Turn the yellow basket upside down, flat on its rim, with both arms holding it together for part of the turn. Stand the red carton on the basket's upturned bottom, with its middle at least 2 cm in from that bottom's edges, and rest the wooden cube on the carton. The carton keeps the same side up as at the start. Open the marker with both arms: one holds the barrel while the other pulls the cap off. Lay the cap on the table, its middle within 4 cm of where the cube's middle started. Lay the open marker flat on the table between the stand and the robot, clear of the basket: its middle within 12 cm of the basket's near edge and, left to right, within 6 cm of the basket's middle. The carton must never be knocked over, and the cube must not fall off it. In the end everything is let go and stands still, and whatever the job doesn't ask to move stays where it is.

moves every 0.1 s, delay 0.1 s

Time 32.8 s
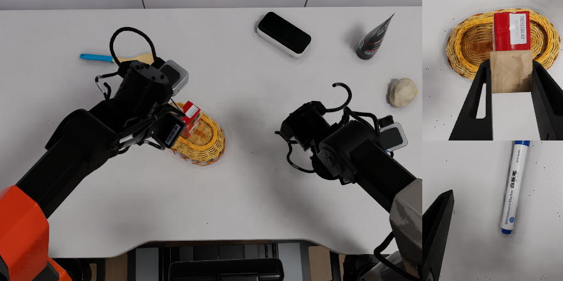C573 R571701307551580532527520406073 L481683319535582545578500438024

R517502494502509497500
R509501497501505499500
R505501499
R503500500
R502500500
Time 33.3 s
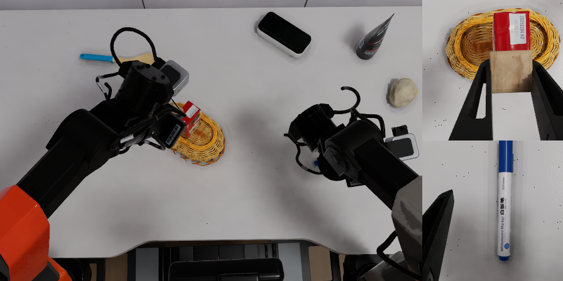C573 R575701306555578529520522404073 L481683319535582545578501438024

hold
hold
hold
hold
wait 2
R499503500499500500472 L501500501
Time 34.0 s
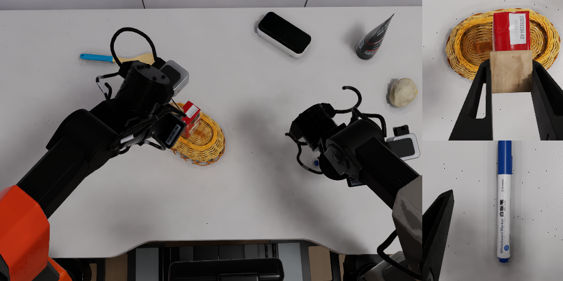C573 R575701306555578529520521404073 L481683319535582545578501438024

R498506500498500499472 L503501502
R494514502497500499482 L506503504
R490521503495500499500 L509505506
R486529504493499499500 L510506507
R484534504492499499500 L510507508
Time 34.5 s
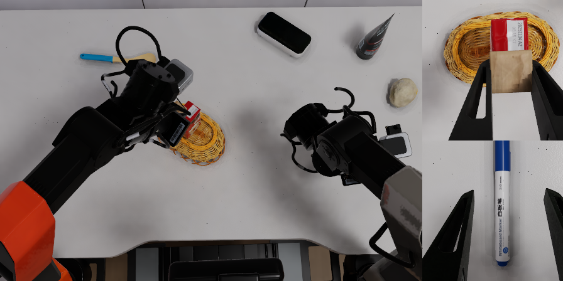C573 R574706307557579525519517403046 L483684321535582545578501438024

R483536504492499499500 L508508506
R483536504492499498500 L505509504
R485531503493500498500 L502509502
R487528502493500499500 L500510500
R490519502495499500500 L500509500
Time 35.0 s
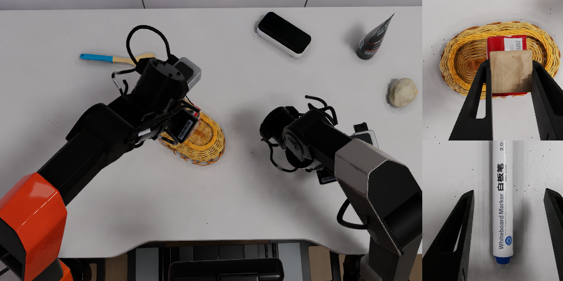C573 R567723308559579514519503402046 L486688323535582545578501438024

R492512503 L500507499
R495506501 L500504500
R496502501 L500502500
R497501500
R497501500
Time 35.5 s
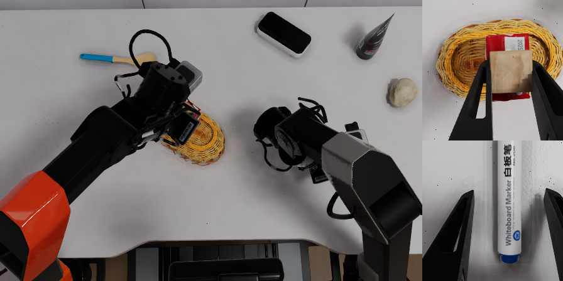C573 R566726309559580513519501402046 L486691323535582545578501438024

R497502500
R497501500
R498501500
hold
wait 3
R500500500500500500460 L499500500500501499529
